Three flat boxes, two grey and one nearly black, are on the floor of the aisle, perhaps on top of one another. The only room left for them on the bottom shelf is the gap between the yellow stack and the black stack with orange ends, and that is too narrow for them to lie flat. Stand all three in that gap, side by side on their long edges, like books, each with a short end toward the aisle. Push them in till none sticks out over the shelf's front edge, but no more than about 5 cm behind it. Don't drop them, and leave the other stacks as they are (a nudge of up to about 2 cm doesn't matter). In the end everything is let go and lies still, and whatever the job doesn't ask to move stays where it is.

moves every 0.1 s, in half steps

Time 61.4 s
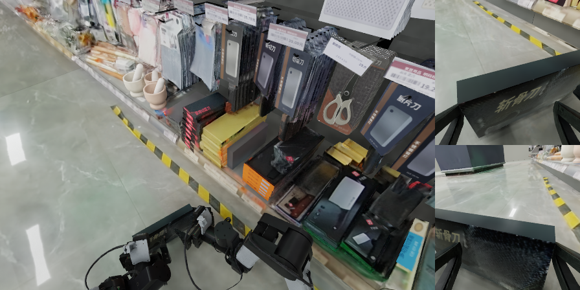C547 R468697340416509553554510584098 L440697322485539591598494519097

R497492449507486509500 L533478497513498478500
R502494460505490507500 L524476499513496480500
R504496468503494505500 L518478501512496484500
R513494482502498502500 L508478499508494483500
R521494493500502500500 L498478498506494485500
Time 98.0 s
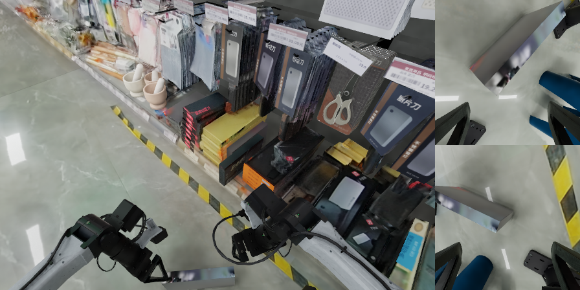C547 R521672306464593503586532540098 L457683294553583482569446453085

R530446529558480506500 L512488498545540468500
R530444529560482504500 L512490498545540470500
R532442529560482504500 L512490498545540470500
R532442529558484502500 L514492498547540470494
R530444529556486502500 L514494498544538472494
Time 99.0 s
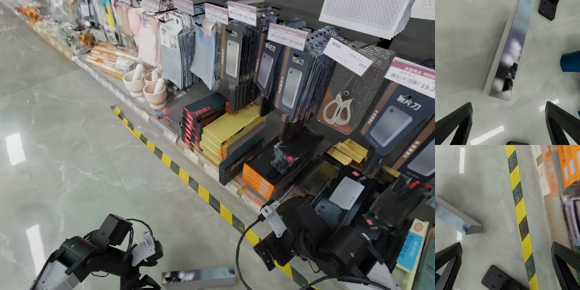C547 R534660310465584542579502561098 L456686293563578496534468411078

R492472517521494509500 L514496500542532478495
R490474517517496508500 L514496498533526478500
R488476516515496510500 L514494500533526478500
R486476516515496510500 L516494502535526479500
R488478512513496510500 L516498500533526480500
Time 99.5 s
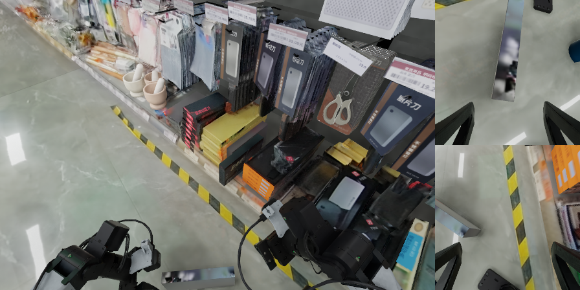C547 R534658311464581546578499562098 L455688292566575501520484403075

R491484509509496507500 L516498500535526481500
R493490505503498505500 L516496502535526479500
R494494501 L516492500529522480500
R496498497 L516486500521516483500
R496498497 L518482503512512484500
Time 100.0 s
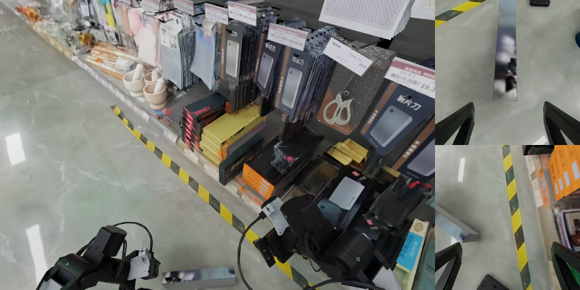C547 R534657312463579549578498562098 L455690292568573505511497401075

R499498496 L516484500508510485500
L514484498506510485500
R498498498 L514486498506508487500
L512488498504506488500
L508490497503504492500
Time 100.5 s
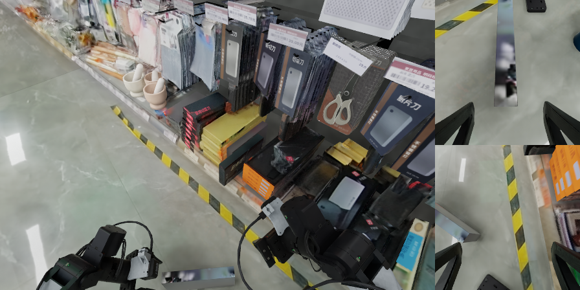C547 R533657312462579548578499563098 L457689292572569505507499400075

L506494499501502494500
L502498498
hold
hold
hold
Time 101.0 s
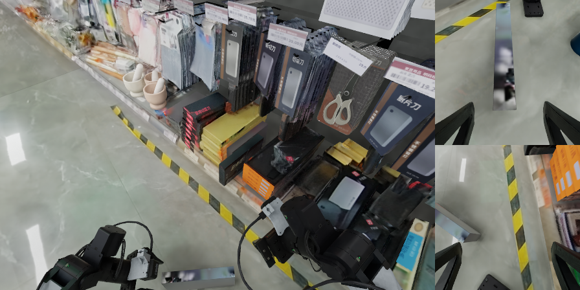C547 R533657312462579548578499563098 L458688292574567504506500400075

hold
L501526504501498494495
L505548507502498488495
L505546507502498488500
L514532512504498488500
L524516517508500489500
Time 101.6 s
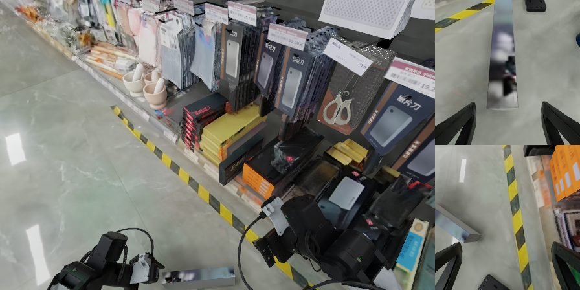C547 R533656312462579548578499563098 L457697292576564505508499400071

L524520516505500491500
L521516511501498492500
L521512509499498494493
L521510507499498496493
L522512505
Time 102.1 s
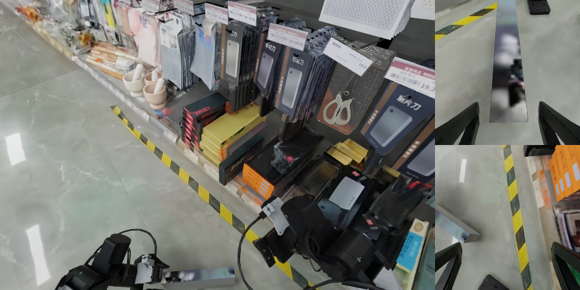C547 R533656312462579548578499563098 L460700293579561507507503400065

L520514505
L517516506496496501500
L513514508495494503500
L509514509495494503500
L507512509497494504500
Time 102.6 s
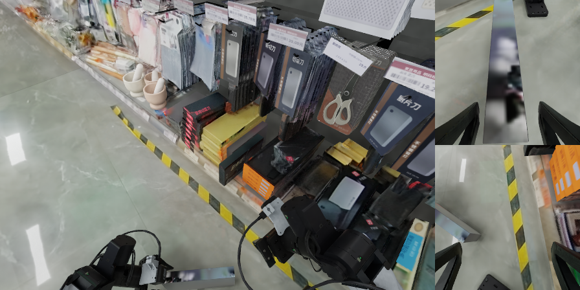C547 R533657312462579548578499563098 L463701293580559505506501400065

L505512509497494506495
L503510506497494506495
L501510506497494506500
L501510506497494506500
L501510506497494506500
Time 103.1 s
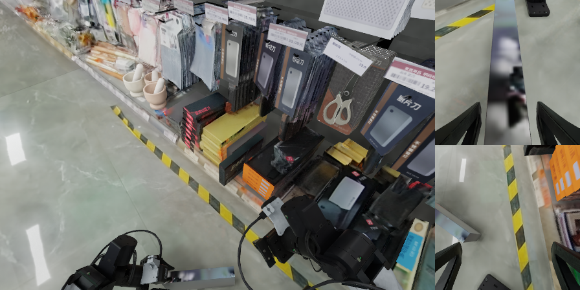C547 R533657312462579548578499563098 L464702294580560506507501400060

L499508506497496504500
L499506506497496504494
L500504502500498502494
L500500502
hold
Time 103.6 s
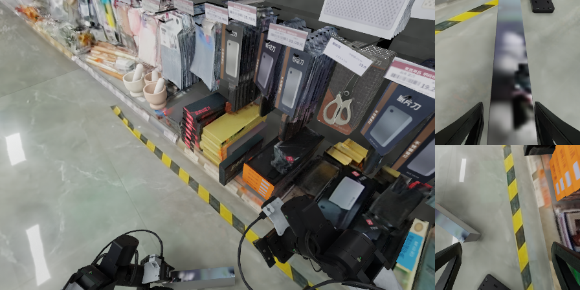C547 R533657312462579548578499563098 L464703294578562507509500400055

hold
hold
L500498498500500498460
L500498500500500498460
L500498498500500500465
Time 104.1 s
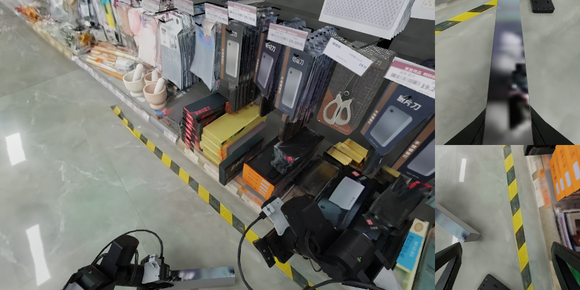C547 R533657312462579548578499563098 L464703294578562507509500400031

L500498498500500500470
L500498500500500500470
L500498500500500500470
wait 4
L500474500
L500448500
L501412504
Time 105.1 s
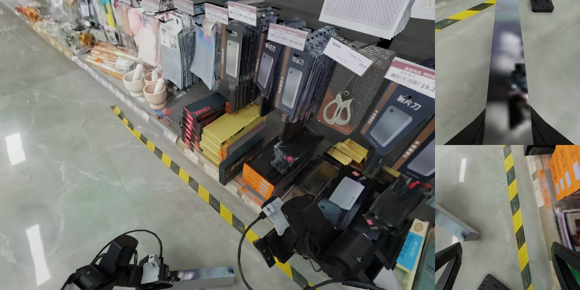C547 R533657312462579548578499563098 L463701294577564507510499400031

L507380511502498498490
L514364528505490495490
L518364541507482493490
L520386559507472495490
L522406574506462497490
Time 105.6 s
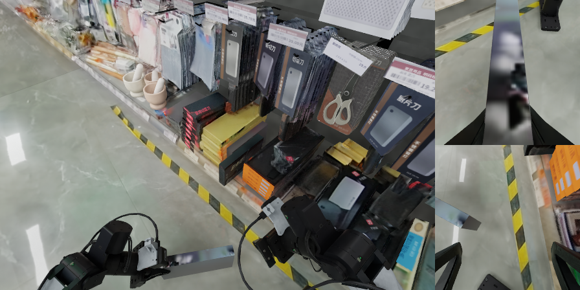C547 R533657312462579548578499563098 L464682300573566516521501402031

L524424588507454495490
L525428596509450491490
L528422603514448486490
L532410605521452479490
L535406596526460475490
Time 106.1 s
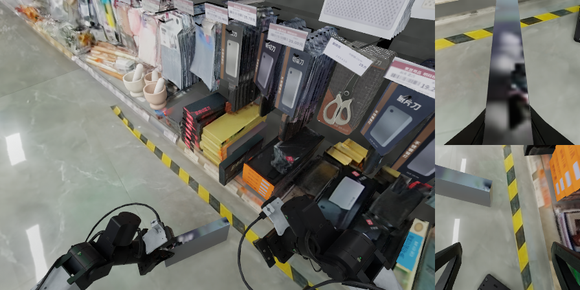C547 R533657312462579548578499563098 L464680311562572532548498412031

L536406590530466472490
L535410584530470472490
L535412580530474472490
L534410575530476474490
L535410570530482474490
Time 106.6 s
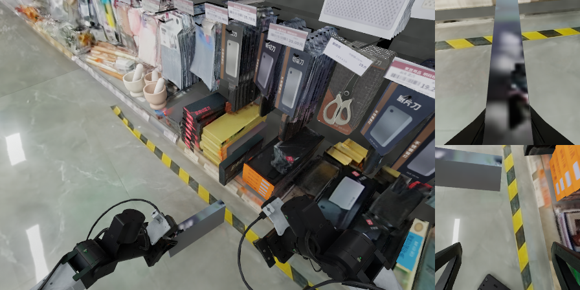C547 R533657312462579548578499563098 L465679317557570543561498421031

L533410565532484474490
L535410566532484474490
L535412566532484472490
L535414568532484472490
L532416563532486474490
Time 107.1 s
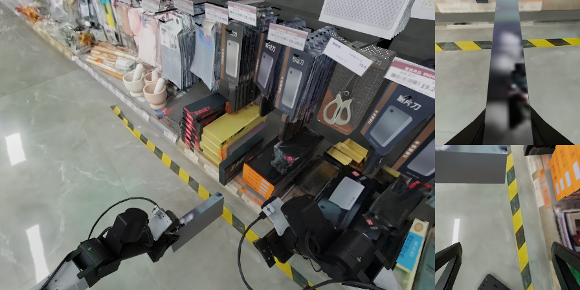C547 R533657312462579548578499563098 L466678321555568549568498427031

L530416557532490476490
L530420549529494478490
L528422544529496480490
L528422544529496480490
L528422544529496480490
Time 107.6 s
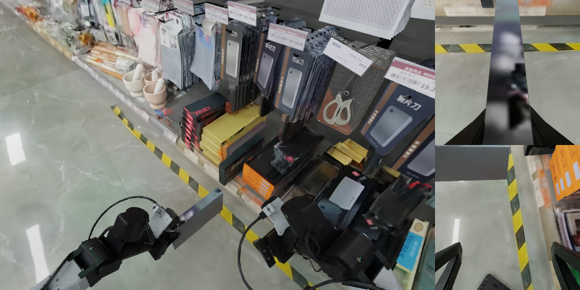C547 R533657312462579548578499563098 L466678322554567551570498428031

L528424542527498480490
L525428536525498481490
L520442529523500483490
L515460520516500488490
L509476511511500491490
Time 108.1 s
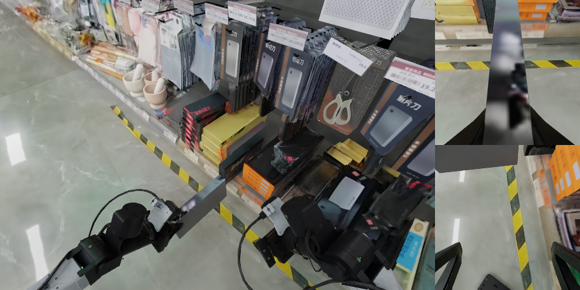C547 R533657312462579548578499563098 L469670327558558558570500429031

L505486507507500495490
L503492505
hold
hold
hold
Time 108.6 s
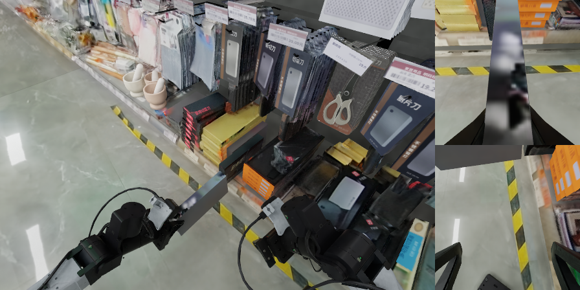C547 R533657312462579548578499563098 L470668328559555559570501429031

L498504498
L498504498
L498504498
L498504498
L498504498
L498504498
L498504498
L498504498
L498504498
L498504498
L511504510
L523506523
L535506535
L544500545498500502490
L544484549
L541470550507498495490
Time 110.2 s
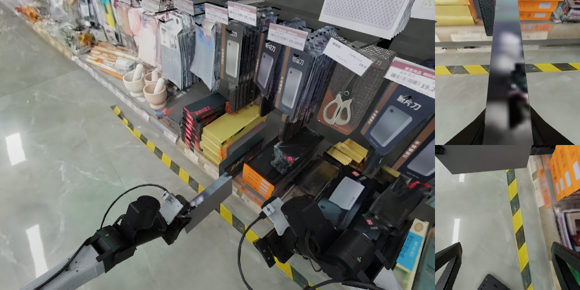C547 R533657312462579548578499563098 L475672333557560556570501429031

L526470544507498493490
L515476536507498495490
L505480535505498497490
L503482535
L513484540
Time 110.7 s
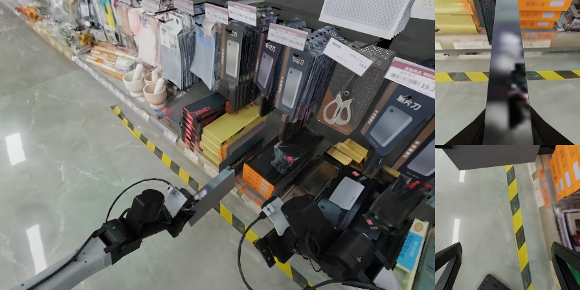C547 R533657312462579548578499563098 L477671338557558558571501429031

L520484541
L531484541
L533484541
L533482541505500495490
L535482539505500495490
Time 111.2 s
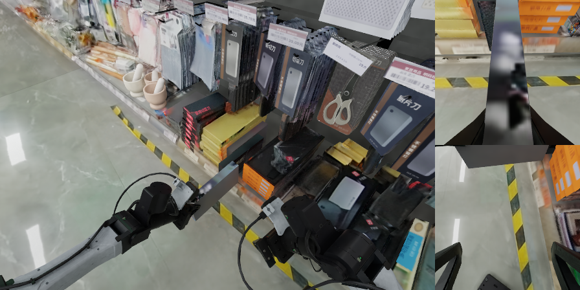C547 R533657312462579548578499563098 L481672344557559558571501429031

L535482541505500497490
L534482545505498497490
L545484555
L554488560502498498490
L561492567
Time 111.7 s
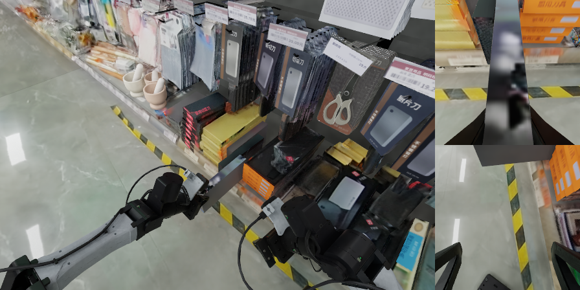C547 R533657312462579548578499563098 L489671352557559557570501429031

L561496569500498500490
L559500567
L554502562498496502490
L536506543495496503490
L527510534493496505490
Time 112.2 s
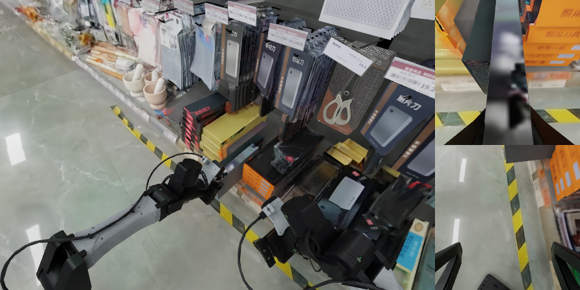C547 R533657312462579548578499563098 L501670363558557558570501429031

L520514529493496505490
L520516529491498505490
L518520527491498507490
L512520518491498507490
L502522512491498507490
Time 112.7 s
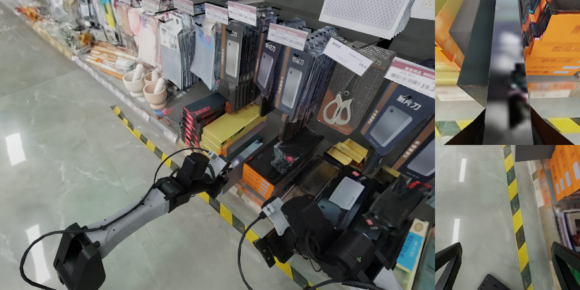C547 R533657312462579548578499563098 L505670368558558558570501429031

L495524507491498509490
L495526505491498509490
L495528505491498509490
L500530502491498509490
L502530500491498507490
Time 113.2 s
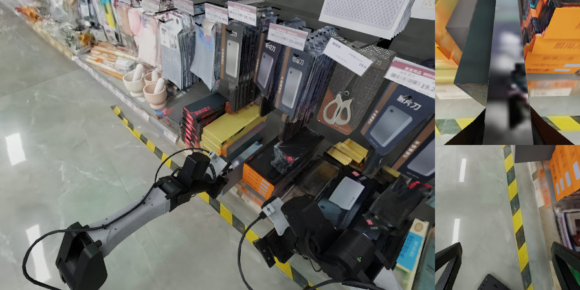C547 R533657312462579548578499563098 L505671368557560557570501429031

L504526499491500507490
L506522497491500505490
L505520497493500505490
L504518499493500505490
L504516499493500505490
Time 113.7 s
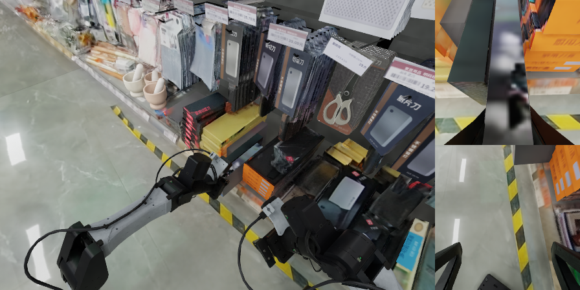C547 R533657312462579548578499563098 L505672367556561556570501429031

L502516500493498505490
L502516500494498503490
L502516500494500503516
L500516498495500503516
L498516498495500503514
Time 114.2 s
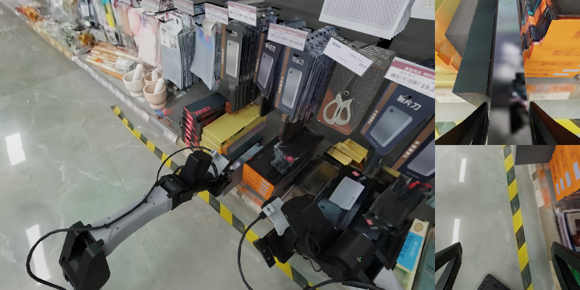C547 R533657312462579548578499563098 L506669369557558557570501429045

L493534491491500507500
L490546486488500510500
L490544488488500510500
L490544488488500510500
L491542489489500509500
L491536491491500507500
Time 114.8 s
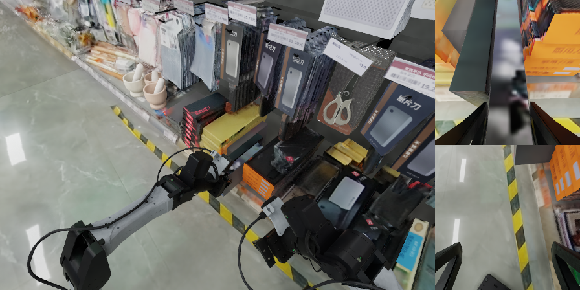C547 R533657312462579548578499563098 L506672368556561556570501429045

L495524493493500505500
L496508497
hold
L500494502
L502492502
L502492502
L502492502
L502492502
L502492502
L502492502
L502494502
L502494502
L502494502
L502494502
L502494502
L502494502
L502494502
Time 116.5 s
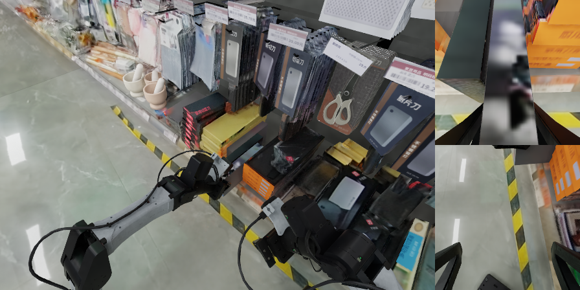C547 R533657312462579548578499563098 L505675367555564554570500429045

L502494502
L500496500
hold
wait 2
L484504484509500493500
L468508467516500486500
